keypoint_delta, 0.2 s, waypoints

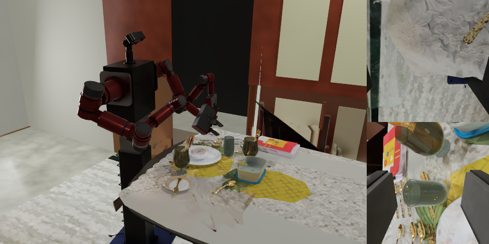R 193 651 1661, 74 65 18, -42 65 -63, 46. L 199 744 2168, 5 100 -3, -36 -1 -93, 78. Camera 859, 0 34 94, 100 0 0

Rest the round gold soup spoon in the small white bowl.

R500500500498503497502497503 L505520479503498495531498481
